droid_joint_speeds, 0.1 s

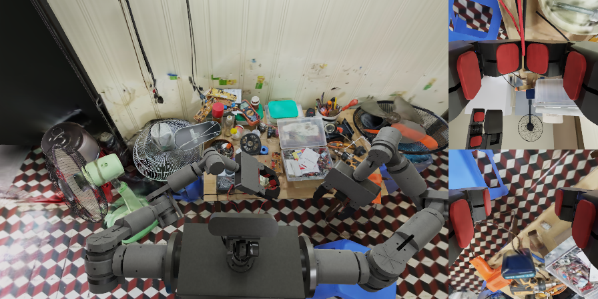R joints -13 36 45 -111 96 125 -84, 306 -420 158, 0 2 -100, 65 76 2, 106. L joints -130 -110 146 -66 -48 63 -148, 424 -213 56, -1 -73 -68, 100 -3 2, 2. Camera -133 34 1333, 52 2 -85, 3 -100 -1

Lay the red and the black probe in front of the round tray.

[0.00, 0.00, 0.00, 0.00, 0.00, 0.00, 0.00, 0.00, 0.02, -0.09, 0.01, 0.20, 0.02, -0.12, 0.08, 1.00]
